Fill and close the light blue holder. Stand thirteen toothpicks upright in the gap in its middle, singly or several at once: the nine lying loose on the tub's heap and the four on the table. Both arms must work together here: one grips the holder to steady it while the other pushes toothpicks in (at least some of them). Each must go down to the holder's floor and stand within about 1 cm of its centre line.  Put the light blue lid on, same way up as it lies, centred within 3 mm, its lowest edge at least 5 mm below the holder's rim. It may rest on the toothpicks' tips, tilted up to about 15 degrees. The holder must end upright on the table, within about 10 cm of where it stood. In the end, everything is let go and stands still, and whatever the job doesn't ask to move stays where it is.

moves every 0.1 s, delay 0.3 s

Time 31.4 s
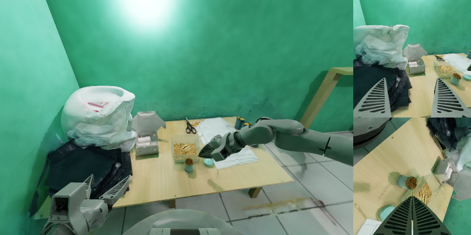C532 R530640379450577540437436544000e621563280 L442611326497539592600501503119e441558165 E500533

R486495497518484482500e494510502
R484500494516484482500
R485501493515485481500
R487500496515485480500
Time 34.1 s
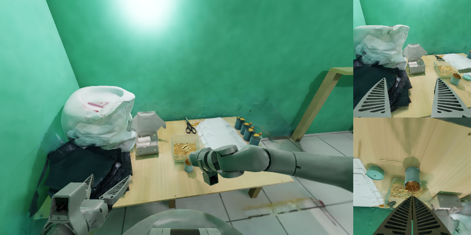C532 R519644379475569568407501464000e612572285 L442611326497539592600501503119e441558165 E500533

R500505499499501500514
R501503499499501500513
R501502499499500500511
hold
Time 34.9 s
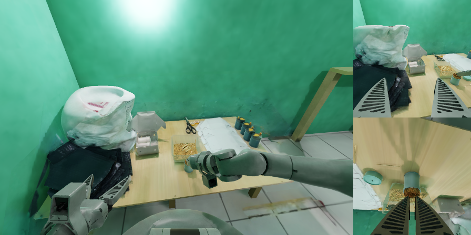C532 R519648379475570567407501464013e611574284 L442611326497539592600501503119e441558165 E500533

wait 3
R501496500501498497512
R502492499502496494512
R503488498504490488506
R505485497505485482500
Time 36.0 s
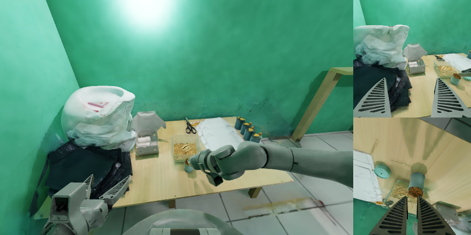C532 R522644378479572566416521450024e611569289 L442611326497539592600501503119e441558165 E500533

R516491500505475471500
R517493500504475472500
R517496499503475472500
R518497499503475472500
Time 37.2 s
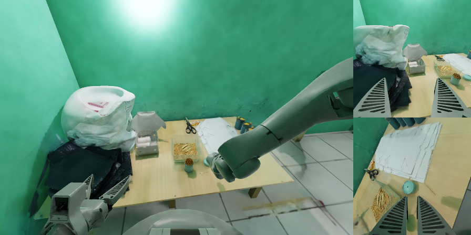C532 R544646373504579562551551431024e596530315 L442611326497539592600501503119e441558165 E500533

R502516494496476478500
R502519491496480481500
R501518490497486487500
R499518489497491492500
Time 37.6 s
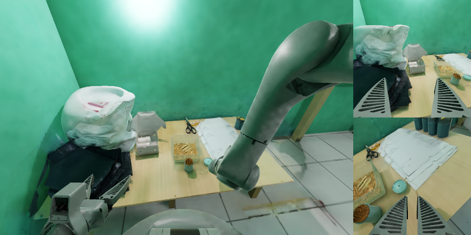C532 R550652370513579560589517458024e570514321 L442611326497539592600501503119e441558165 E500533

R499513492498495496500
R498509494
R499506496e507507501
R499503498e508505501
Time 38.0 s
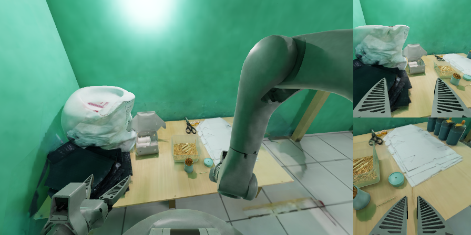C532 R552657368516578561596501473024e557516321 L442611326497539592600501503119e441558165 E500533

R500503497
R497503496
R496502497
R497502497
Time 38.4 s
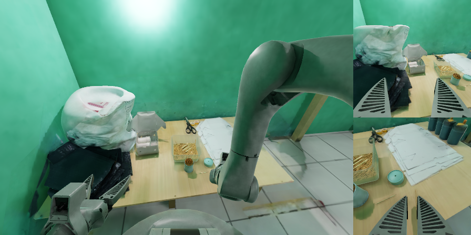C532 R552659367516578560597499474024e558518322 L442611326497539592600501503119e441558165 E500533

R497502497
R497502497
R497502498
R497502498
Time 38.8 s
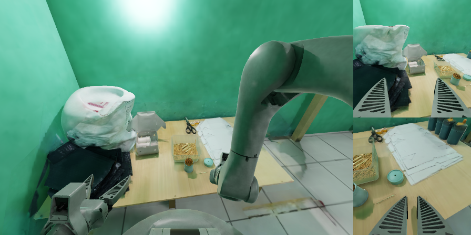C532 R552659367517578560597499474024e558518322 L442611326497539592600501503119e441558165 E500533

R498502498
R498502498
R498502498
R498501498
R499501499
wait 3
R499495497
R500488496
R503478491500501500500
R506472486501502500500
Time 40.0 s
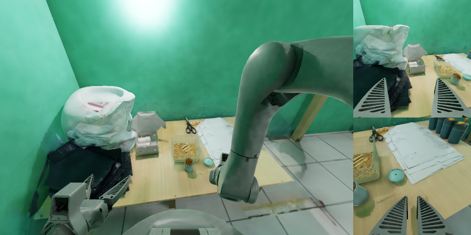C532 R551660366516578560597499475024e558517322 L442611326497539592600501503119e441558165 E500533

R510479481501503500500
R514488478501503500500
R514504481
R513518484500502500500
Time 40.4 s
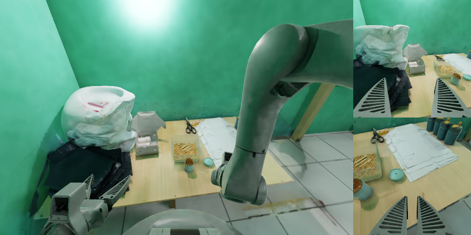C532 R552653361516579559597500474024e559513321 L442611326497539592600501503119e441558165 E500533

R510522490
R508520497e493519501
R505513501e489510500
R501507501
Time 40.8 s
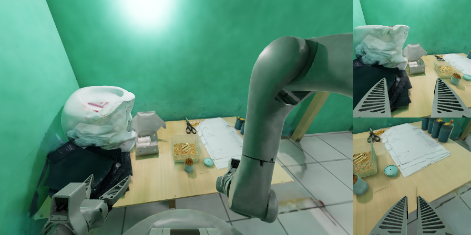C532 R556655354517579559596501472024e563518322 L442611326497539592600501503119e441558165 E500533

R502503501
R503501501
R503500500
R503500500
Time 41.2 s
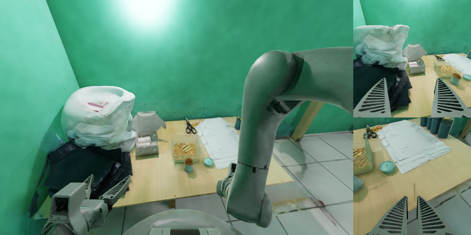C532 R557660354517579559596501471024e561523322 L442611326497539592600501503119e441558165 E500533

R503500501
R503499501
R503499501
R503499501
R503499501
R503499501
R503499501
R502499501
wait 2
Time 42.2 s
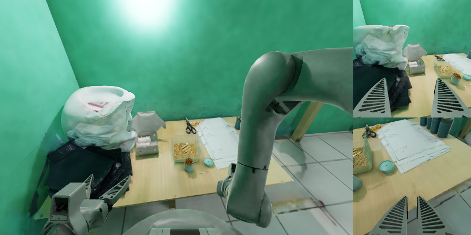C532 R557660354517579559596500471024e561523322 L442611326497539592600501503119e441558165 E500533

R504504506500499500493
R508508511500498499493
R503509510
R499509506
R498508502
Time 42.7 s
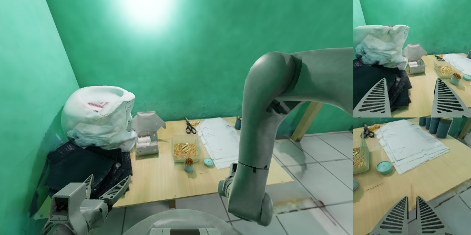C532 R559660355518579559596500471020e561523322 L442611326497539592600501503119e441558165 E500533

R498506501
R499504500
R499503499
R499503499500500501493
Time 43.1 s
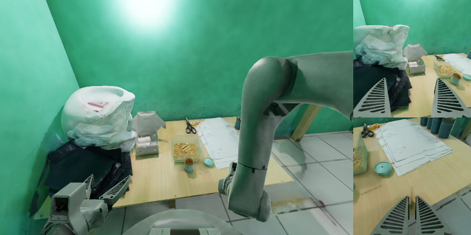C532 R560663358518578560596499472016e561524322 L442611326497539592600501503119e441558165 E500533

R498503499500500501493
R499502499
hold
hold
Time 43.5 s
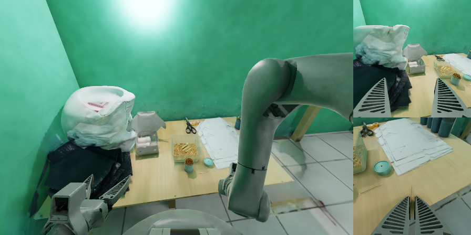C532 R560664358517579559596500472009e561525322 L442611326497539592600501503119e441558165 E500533

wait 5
R499500500
R499501500
hold
hold
hold
hold
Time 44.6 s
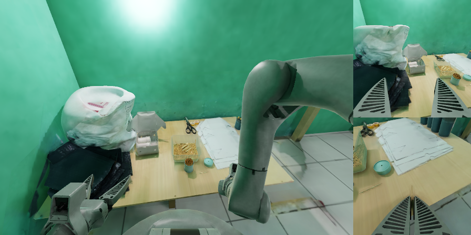C532 R560665358517578560596500472007e562526322 L442611326497539592600501503119e441558165 E500533

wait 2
R500501500500500500494
R500501500500500500494
hold
R499499500
hold
R499497500
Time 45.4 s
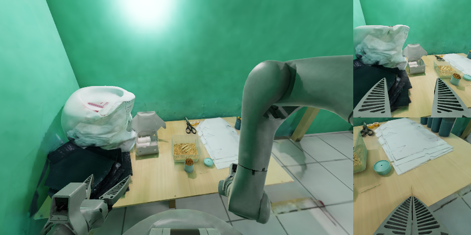C532 R560665358517578560596500472000e562526322 L442611326497539592600501503119e441558165 E500533

R499495500
R497490501
R494486502
R495486502
R496487501
R498493500
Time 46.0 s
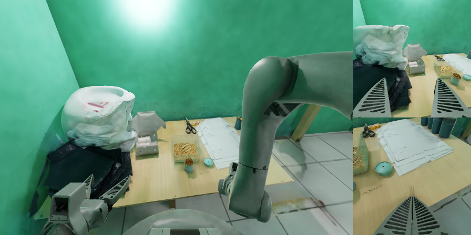C532 R560662358517578560596500473000e561523322 L442611326497539592600501503119e441558165 E500533

R499497500
hold
hold
hold
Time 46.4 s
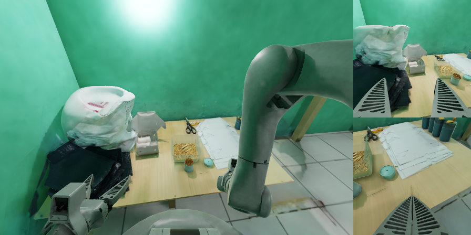C532 R558659359517578560596500473000e561519322 L442611326497539592600501503119e441558165 E500533

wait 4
R499498500500501502500
R499495500500502504500
R497490502501504509500
R495486504501506512500
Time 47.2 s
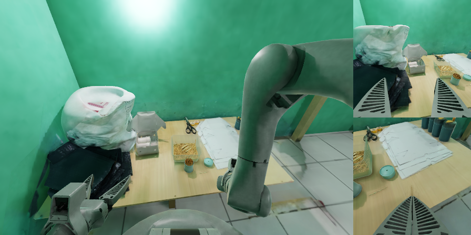C532 R558658359517579560596500472000e561519322 L442611326497539592600501503119e441558165 E500533

R494483506501509515500e533478494
R492481507501510518500
R489480509500510519500
R490481509499511518500
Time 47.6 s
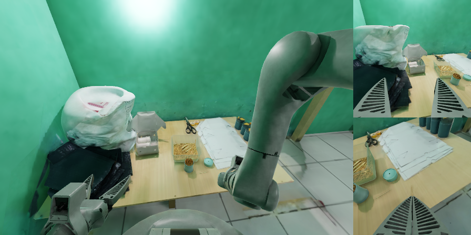C532 R556654359510580559593513466000e570514321 L442611326497539592600501503119e441558165 E500533

R489481511499511518500
R488483511499510519500
R486484511499510519500
R486485511498511518500
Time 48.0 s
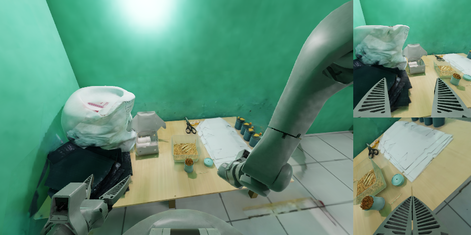C532 R552647362498582557581535453000e585506317 L442611326497539592600501503119e441558165 E500533

R486486513497511518500
R487487513496511518500
R487489512496511518500e535508477
R487490512495511517500e534514477
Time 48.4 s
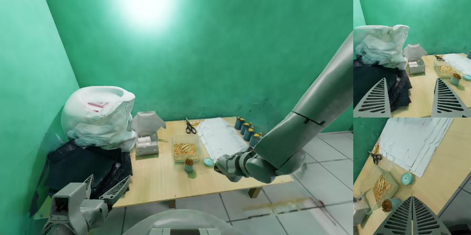C532 R546641365484582555562552441000e599502309 L442611326497539592600501503119e441558165 E500533

R485491513494510517500
R485491513494510518500
R485492513494511517500
R485494512493511517500e520525484
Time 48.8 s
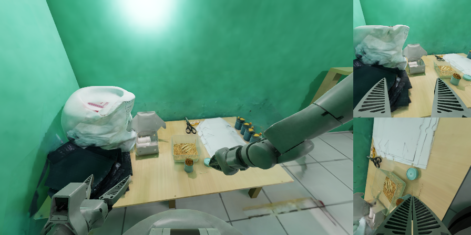C532 R540638368472581552538559429000e611505301 L442611326497539592600501503119e441558165 E500533

R486498510491510517500e519529484
R489500508490510516500
R489501508490510516500
R488501508490509516500
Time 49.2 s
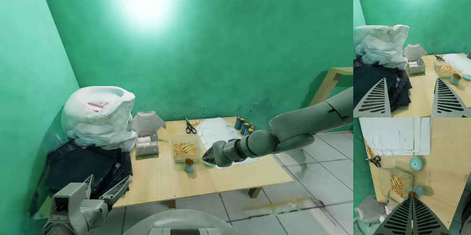C532 R533634373459577548513558419000e618511296 L442611326497539592600501503119e441558165 E500533

R490503507489509515500
R490503507489509515500
R491504506488509514500
R492505506488509514500
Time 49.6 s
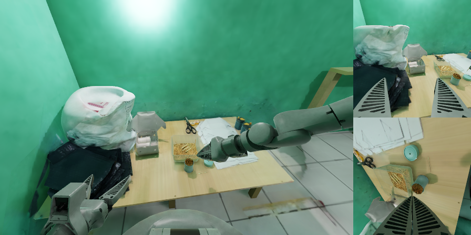C532 R527633377447573543490545411000e622520293 L442611326497539592600501503119e441558165 E500533

R492506505488508514500
R493508504487508514500
R496508503487507512500
R498508502489505509500
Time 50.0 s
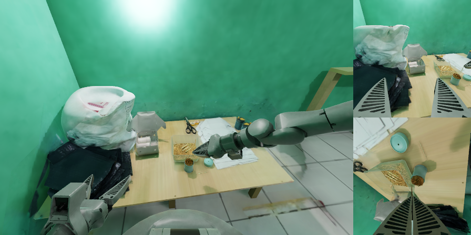C532 R522633380437568538471526408000e622526293 L442611326497539592600501503119e441558165 E500533

R499506501493504506500
R499506500495503504500e500511499
R500504499497501502500
R505507498
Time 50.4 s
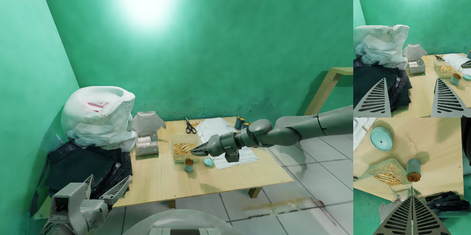C532 R519635381430563534461505408000e620532295 L442611326497539592600501503119e441558165 E500533

R505505499
R504504500
R503504500
R503504500
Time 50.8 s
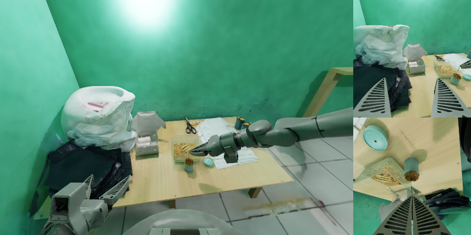C532 R518635381428561532460501409000e620534294 L442611326497539592600501503119e441558165 E500533

R503503500
R502503499
R502503499
R502503500
R502503500
R502503499
R502503499
R502503500
R502503500
R502504499
R502505499
R502508499
R502511500
R502513500
R502514500
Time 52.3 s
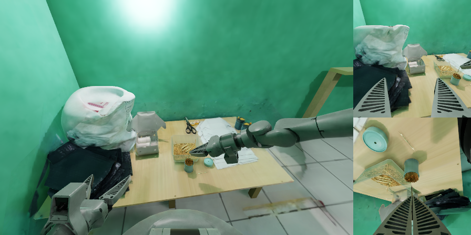C532 R519636381428562532459500409000e620535295 L442611326497539592600501503119e441558165 E500533

R502516500
R502517500
R502518499
R501518499
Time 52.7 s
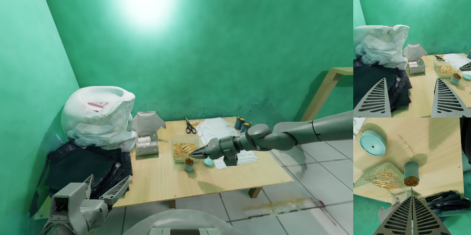C532 R519639381428562532459500409000e619537295 L442611326497539592600501503119e441558165 E500533

R501515500
R502511500
R502507499500500500514
R502504499500500500513
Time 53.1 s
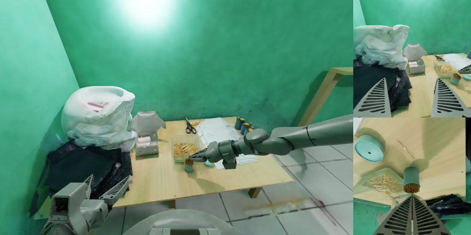C532 R519645381428562532459500409000e618540296 L442611326497539592600501503119e441558165 E500533

R502503499500500499510
R502503500
R502503500
R502502500
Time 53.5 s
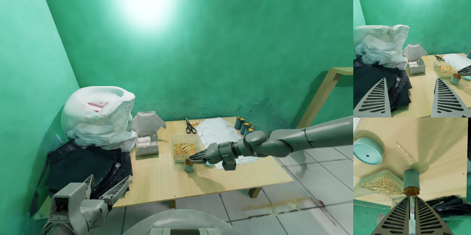C532 R519647381428561532459500409012e617541297 L442611326497539592600501503119e441558165 E500533

R502502500
R502502500
R502502500
R503502500
R502502500
hold
hold
R502501500
R502501500
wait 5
R502497500497502501512
R503493500493505502512
R504488499485510504507
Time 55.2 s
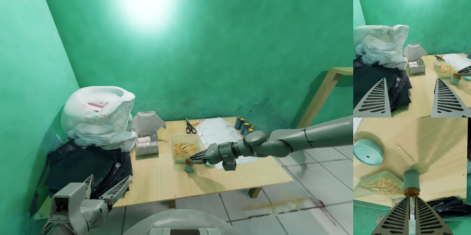C532 R519648381428562532459500409012e617541297 L442611326497539592600501503119e441558165 E500533

R505484499479514505500
R509484498474518506500
R511485498470521506500
R515489499468523505500
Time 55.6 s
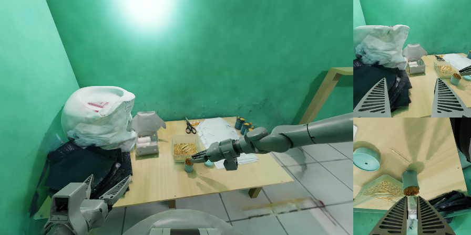C532 R521646380430564530449484415024e618539297 L442611326497539592600501503119e441558165 E500533

R515492499468523505500
R516497498469524504500e490504511
R517501498469524502500e488508511
R519509494468525501500
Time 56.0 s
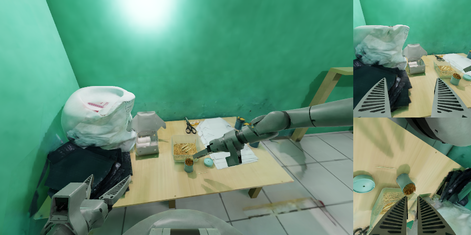C532 R526641379432570522430448451024e616535299 L442611326497539592600501503119e441558165 E500533

R518510495468525501500
R516512496469525500500
R515515495472523498500
R509511496482515498500
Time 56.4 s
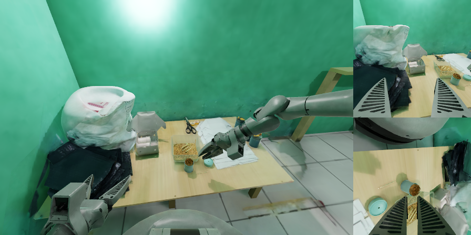C532 R533640378436576513424435507024e612537303 L442611326497539592600501503119e441558165 E500533

R509512497483516498500
R506510498487513499500
R510515498482516497500
R510518498474525496500
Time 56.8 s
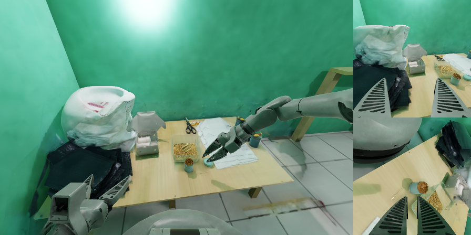C532 R538643376440580505430444545024e606540307 L442611326497539592600501503119e441558165 E500533

R512525496471529494500
R509528494474526494500
R505527496478523494500e485523502
R501524497484517495500
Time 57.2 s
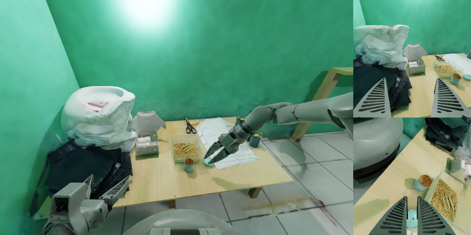C532 R541648375443582497450468580024e603545308 L442611326497539592600501503119e441558165 E500533

R501524495488512497500
R498516497494506499500
R497511498498502500500
R498505499
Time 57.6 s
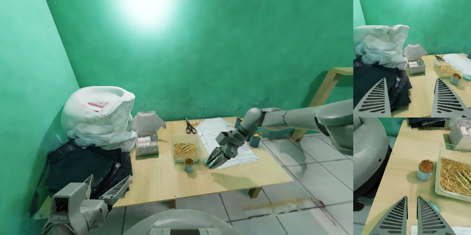C532 R543656374448585490474496597024e599552309 L442611326497539592600501503119e441558165 E500533

R497501499
R497500500
R498500500
R498500501
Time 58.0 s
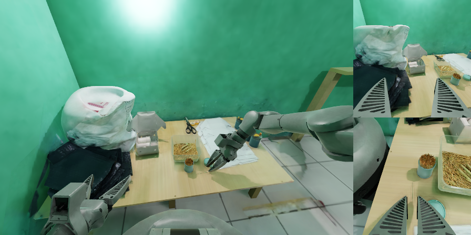C532 R543660374449585488477500597024e596556309 L442611326497539592600501503119e441558165 E500533

R497500500
R497500500
R497499500
R497499500
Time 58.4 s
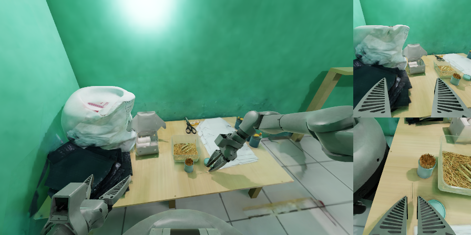C532 R543660374449585488477500597024e596556309 L442611326497539592600501503119e441558165 E500533

R497500500
R498500501
R498499501
R497499500
R497499500
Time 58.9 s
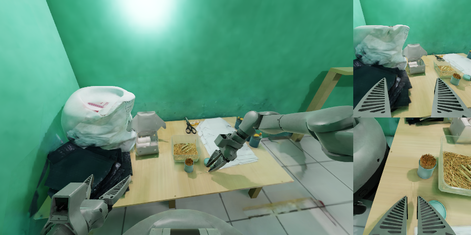C532 R543660373449585488477500597024e596556309 L442611326497539592600501503119e441558165 E500533

R498500501
R498499501
R498499501
R499500502
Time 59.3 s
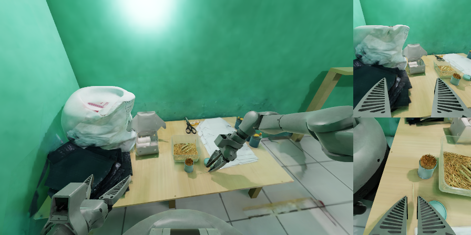C532 R543660373448585488477500597024e596556309 L442611326497539592600501503119e441558165 E500533

R499500502
R498500500
R497500500
R498500500
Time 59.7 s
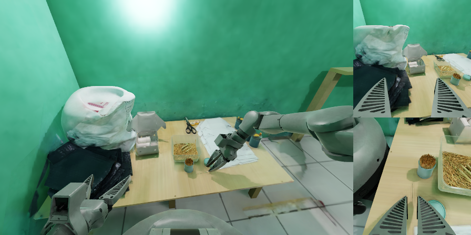C532 R543660374449585488477499597024e596556309 L442611326497539592600501503119e441558165 E500533

R498500501
R494505500500502500493
R489510498500502500493
R491510497
R494509498
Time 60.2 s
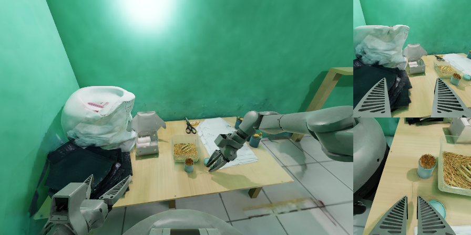C532 R542660374448585489478499597022e596556309 L442611326497539592600501503119e441558165 E500533

R496509498
R498507499
R499505499
R499504500
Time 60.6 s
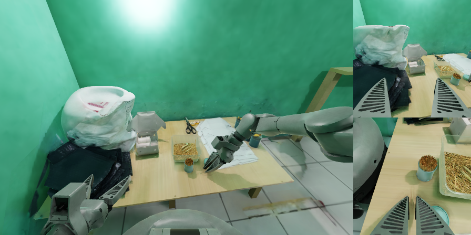C532 R539663373448585489478499598016e596556309 L442611326497539592600501503119e441558165 E500533

R498503500500501501493
R498502499500500501493
R498501500
R498500500
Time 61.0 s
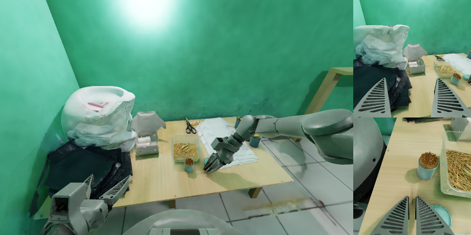C532 R539665373449585489479500598014e595558309 L442611326497539592600501503119e441558165 E500533

R497500499
R497500500
R498500500
hold
